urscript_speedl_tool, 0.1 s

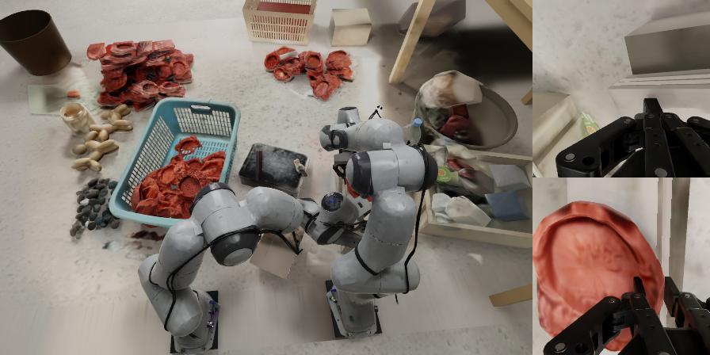R 344 1141 683, 14 88 -45, -97 21 11, 24. L 356 1110 437, 51 86 6, -81 46 36, 0. Camera 1248, -2 85 53, 100 3 0

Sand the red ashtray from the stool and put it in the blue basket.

speedl(in_tool([-0.075, -0.003, -0.021, 0.00, 0.00, 0.00]), a=5) # right
rq_move(254) # right
speedl(in_tool([0.000, 0.000, 0.000, 0.00, 0.00, 0.00]), a=5) # left
rq_move(255) # left
